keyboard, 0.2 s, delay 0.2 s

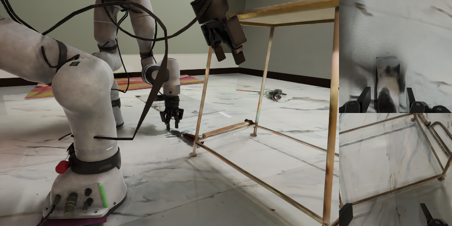R 156 36 528, 46 88 13, 23 3 -97, 88. L 16 408 1001, 3 99 -12, 81 5 58, 51. Camera 431, 0 31 95, 100 0 0

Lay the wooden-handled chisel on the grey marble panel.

L> d25 r23 s33 i2 z11
